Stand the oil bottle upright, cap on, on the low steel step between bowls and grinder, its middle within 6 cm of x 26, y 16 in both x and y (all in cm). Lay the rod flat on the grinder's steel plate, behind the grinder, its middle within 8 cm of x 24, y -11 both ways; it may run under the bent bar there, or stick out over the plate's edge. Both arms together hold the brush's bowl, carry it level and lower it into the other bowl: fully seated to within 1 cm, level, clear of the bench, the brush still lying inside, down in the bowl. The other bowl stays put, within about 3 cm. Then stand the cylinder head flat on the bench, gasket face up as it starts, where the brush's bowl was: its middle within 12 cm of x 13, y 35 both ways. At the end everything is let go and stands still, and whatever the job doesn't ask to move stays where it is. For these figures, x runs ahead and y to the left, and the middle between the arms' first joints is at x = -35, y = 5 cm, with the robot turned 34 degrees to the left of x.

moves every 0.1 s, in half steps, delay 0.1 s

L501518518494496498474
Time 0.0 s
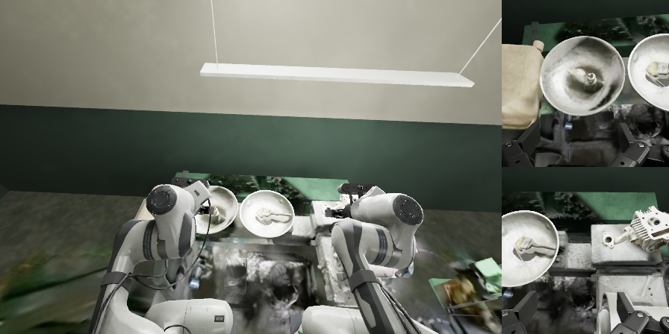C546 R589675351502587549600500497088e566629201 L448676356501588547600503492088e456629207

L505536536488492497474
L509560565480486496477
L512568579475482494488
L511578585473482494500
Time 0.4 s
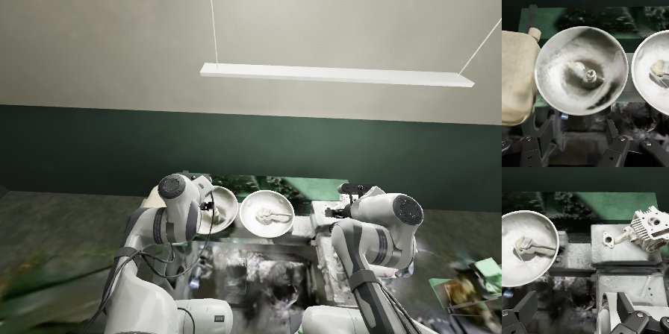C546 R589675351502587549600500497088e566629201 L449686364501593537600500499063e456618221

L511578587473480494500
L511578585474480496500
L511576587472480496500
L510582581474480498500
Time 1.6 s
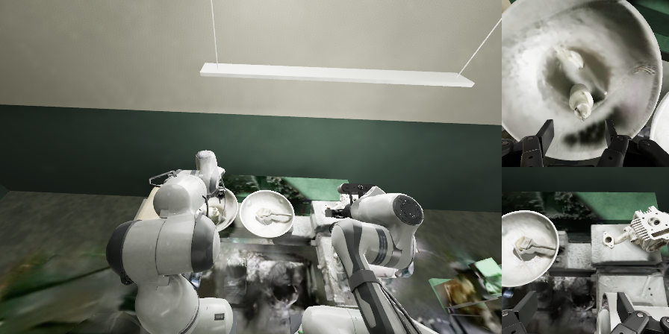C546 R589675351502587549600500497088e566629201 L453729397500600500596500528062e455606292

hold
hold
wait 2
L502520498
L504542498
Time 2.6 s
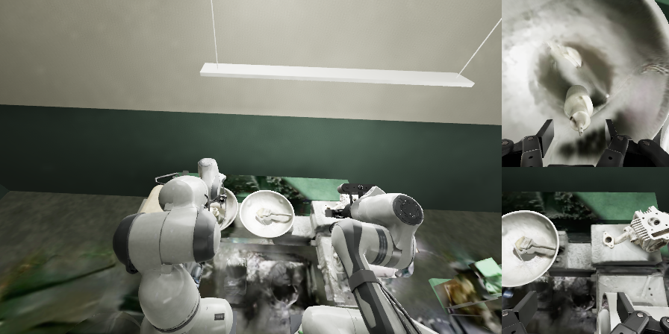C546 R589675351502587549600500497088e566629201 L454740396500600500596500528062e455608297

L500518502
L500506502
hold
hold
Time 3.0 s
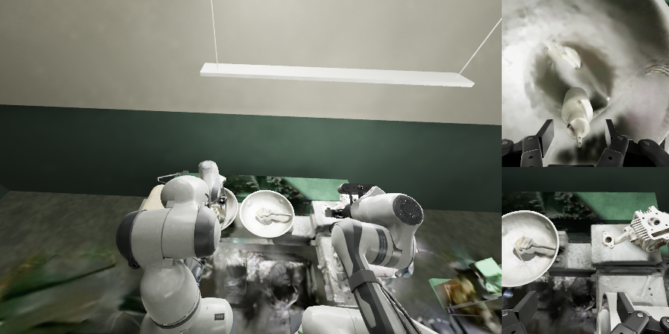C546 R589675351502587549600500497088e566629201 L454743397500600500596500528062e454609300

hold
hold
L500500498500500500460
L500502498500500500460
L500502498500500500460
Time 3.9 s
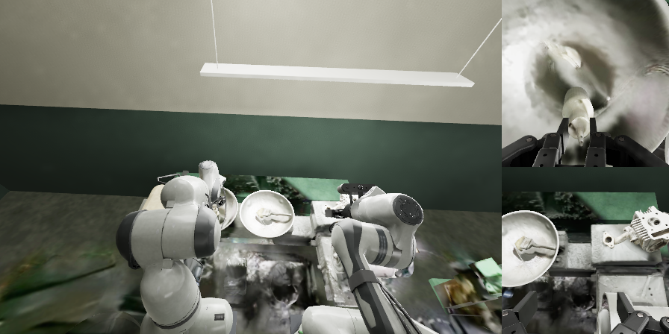C546 R589675351502587549600500497088e566629201 L454743396500600500596500528027e455609299

L518448501500492500474
L536410497498488500474
L546396496498484500490
L566404501498482500490
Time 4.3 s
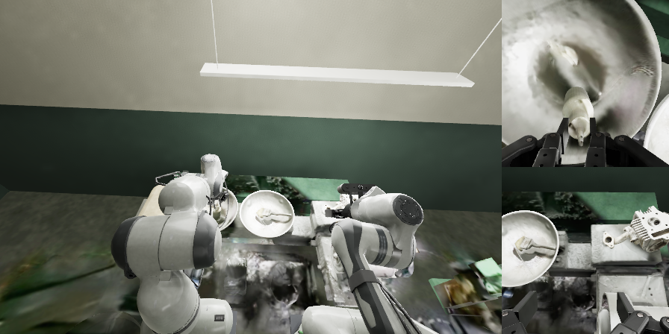C546 R589675351502587549600500497088e566629201 L459730397500600500594500535027e456607293

L580418502500480498490
L603450504500480498490
L613468505498482500490
L619490507498484500490
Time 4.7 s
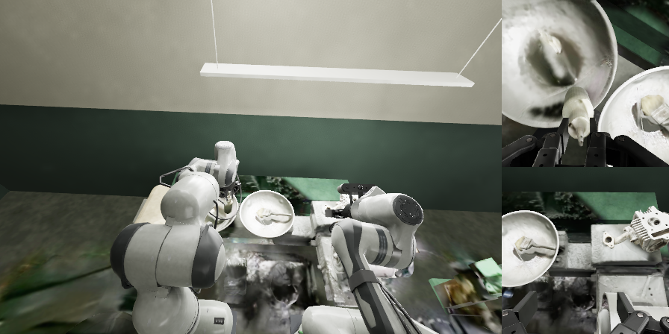C546 R589675351502587549600500497088e566629201 L478715397500600500587500548027e459605287

L617496513500484500490
L613500511500484500490
L617498511498484500490
L619498511498484502490
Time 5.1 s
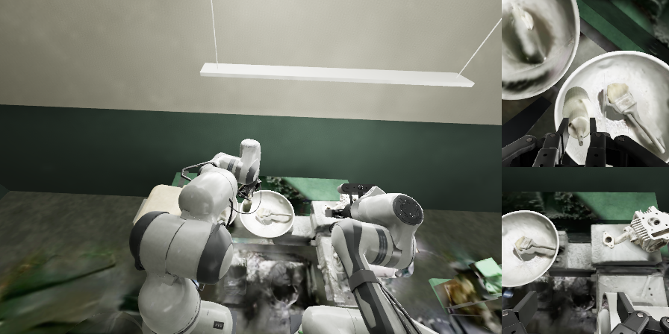C546 R589675351502587549600500497088e566629201 L504714399501600500581499559027e464607293

L617498511498486502490
L617498511500486500490
L615496511500484500490
L615496511500484500490
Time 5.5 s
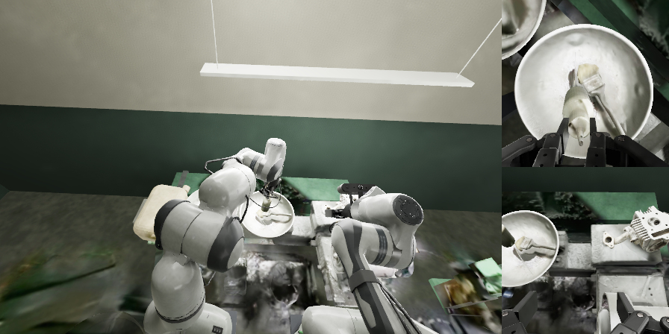C546 R589675351502587549600500497088e566629201 L529714401501600500574499568027e470612302

L619498511498484502490
L617498513498484502490
L617498513498484500490
L617500511500486500490
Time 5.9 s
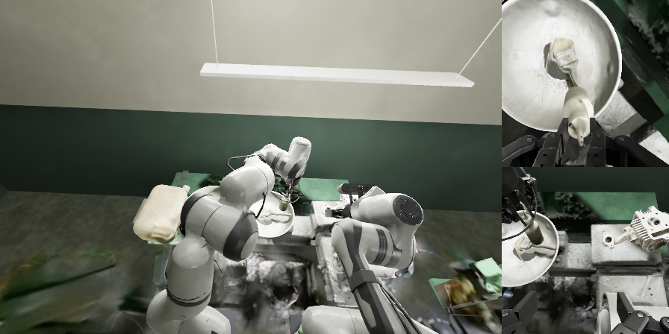C546 R589675351502587549600500497088e566629201 L555714402500600500565500576027e480621312

L615506511500486500490
L599536510498488502490
L581560510498490502490
L549582506500494500490
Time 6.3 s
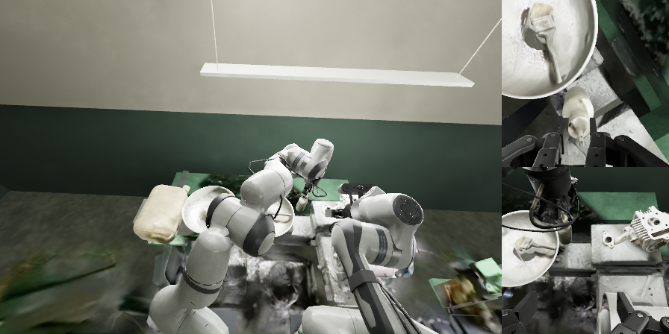C546 R589675351502587549600500497088e566629201 L578719403500600500557500582027e493634319

L530586502
L512590499
L510594499
L508596497
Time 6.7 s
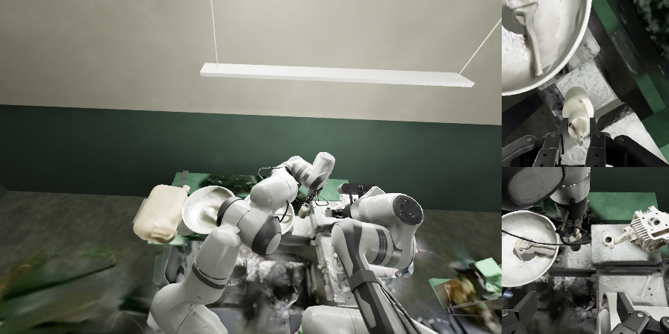C546 R589675351502587549600500497088e566629201 L584738403500600500556500583027e499643323

L506592496
L497578490
L491568483
L484554479
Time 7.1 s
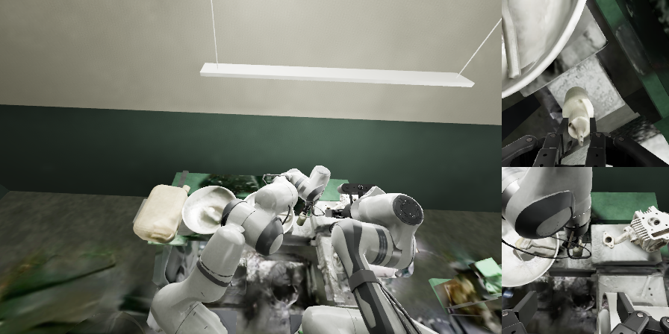C546 R589675351502587549600500497088e566629201 L584757401500600500556500583027e501649325

L481548481
L487528489
L494516496
hold
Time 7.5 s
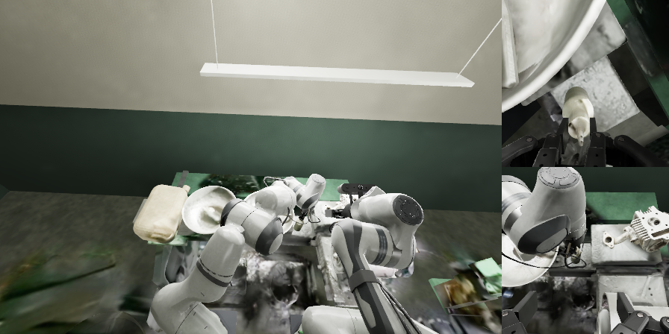C546 R589675351502587549600500497088e566629201 L581766398500600500556500583027e501649325

hold
hold
hold
R500500500500500500460 L500500500500500500518
R500500500500500500460 L500500500500500500518
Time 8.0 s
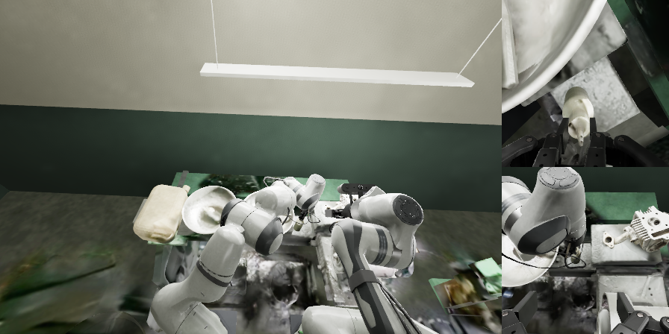C546 R589675351502587549600500497086e566629201 L581766398500600500556500583027e501649325

R500500500500500500460 L500500500500500500518
R500500500500500500460 L500500500498500500510
R500500500500500500460 L500474500
R500500500500500500467 L500448498
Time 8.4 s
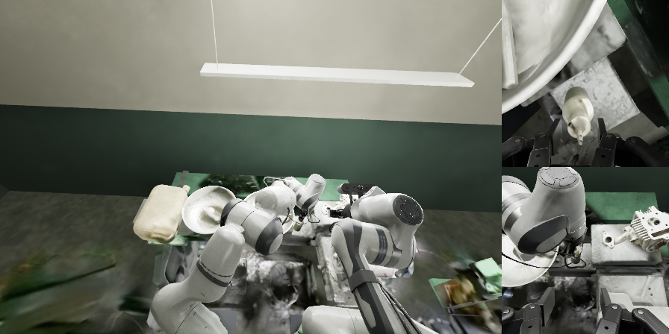C546 R589675351502587549600500497050e566629201 L581766398500600500556500583045e500648325

R500500500500500500477 L496426496
R500500500500500500487 L492422495500502498500
L482412497502508496500
L474398496502512496500
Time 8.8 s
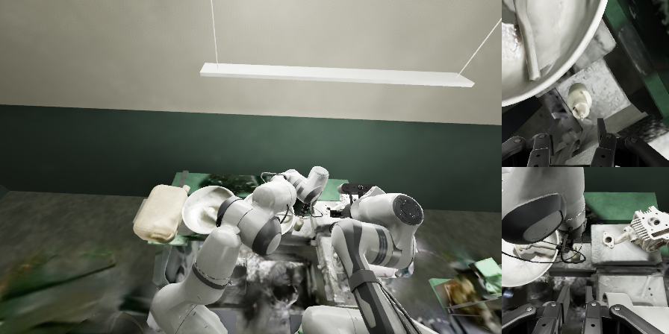C546 R589675351502587549600500497022e566629201 L580750398501600501557499582045e497640322

L441404488502512496500
L416424482502514494500
R490512505498496500500 L392466476502514494500
R483524509498492502500 L386486473504512494500
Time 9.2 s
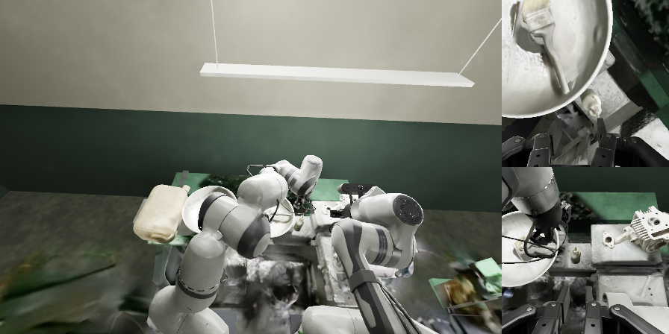C546 R588675351502587549600499497022e567628202 L567732397504600503565495576045e486625314

R462552523496484504500 L385500469504512494500
R450570532496478504500 L385500471504512494500
R437586539494474506500 L383500471504512494500
R435588541497474508500 L385500471504512494500
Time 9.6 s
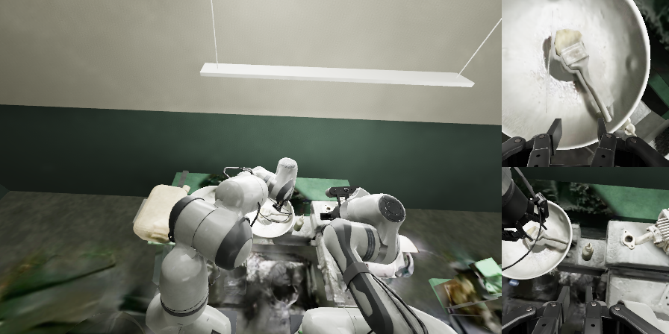C546 R580687355494589545599502510022e573623207 L542731392508600505571491570045e474613303

R433590541497472510500 L385500471504512494500
R433590541497472508500 L384498473504510494500
R433590543499472508500 L386498473506510494500
R433588543501472510500 L386500473506512496500
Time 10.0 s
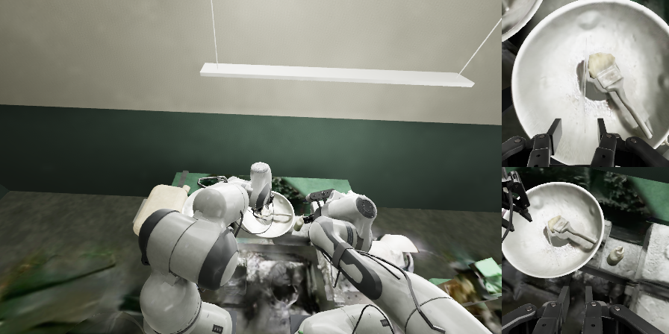C546 R565707363480590539595508531022e583612226 L517731387512599507576487563045e465607290

R433590543501472512500 L386500473504512496500
R435590543501472512500 L386498475504512496500
R435590545503476510500 L386498475506512494500
R437590543503478508500 L388498473506510494500
